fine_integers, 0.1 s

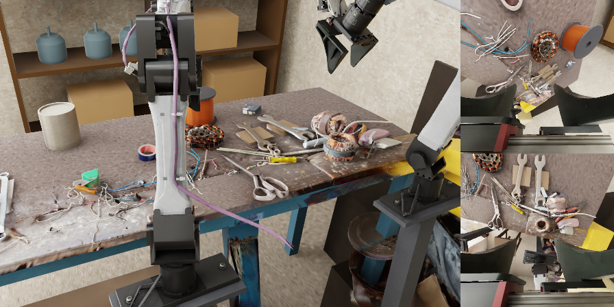R 254 -234 268, 51 12 -85, 22 -98 0, 86. L 408 98 191, 37 -14 -92, 82 -42 39, 87. Camera -524 470 570, 78 -39 -48, -45 -89 0
25429,-23380,26818,-29449,-3213,-8400,8634,40850,9823,19121,23856,14668,3472,8663

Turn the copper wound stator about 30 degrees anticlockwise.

25423,-23381,26820,-29442,-3220,-8418,8696,41637,10974,19539,23555,15114,4039,8700
